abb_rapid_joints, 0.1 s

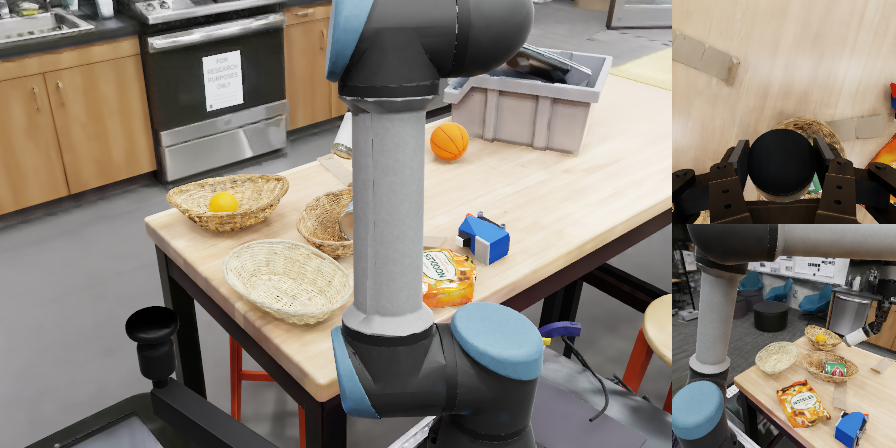R joints -222 -75 76 -87 -95 41, 511 -310 234, -11 -3 -99, -99 -13 11, 44. Camera -331 629 701, 60 -61 -51, -71 -70 0
MoveAbsJ [-222.0,-75.2,76.0,-87.5,-95.1,40.7], vmax, fine, tool0;
g_MoveTo 44.4;

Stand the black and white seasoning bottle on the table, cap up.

MoveAbsJ [-222.0,-74.8,76.3,-88.8,-96.2,41.3], vmax, fine, tool0;
g_MoveTo 4.9;
